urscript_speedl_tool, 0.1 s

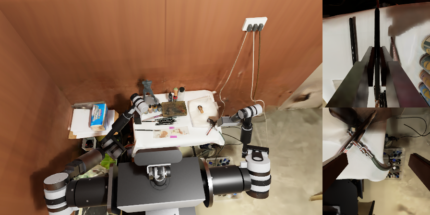R 422 1198 608, -5 97 25, 100 4 7, 74. L -168 1222 662, 0 100 0, -3 0 100, 6. Camera 1285, -1 84 54, 100 1 0

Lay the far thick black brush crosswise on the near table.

speedl(in_tool([0.000, 0.000, 0.000, 0.00, 0.00, 0.00]), a=5) # right
rq_move(0) # right
speedl(in_tool([-0.110, -0.057, -0.002, 0.01, -0.03, 1.62]), a=5) # left
rq_move(241) # left
